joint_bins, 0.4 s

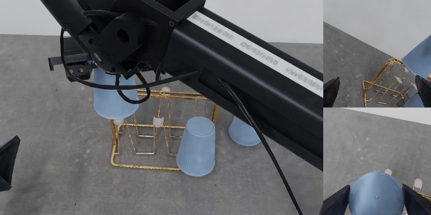R joints 58 115 128 -59 31 29, 348 83 298, 73 23 -65, 29 -96 -2, 59. L joints -2 2 15 -16 15 -34, 219 249 213, 96 -28 -9, -19 -80 57, 88. Camera -50 -21 604, 69 4 -72, 5 -100 0

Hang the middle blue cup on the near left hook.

131 134 137 124 130 131 88 128 128 128 128 128 128 255
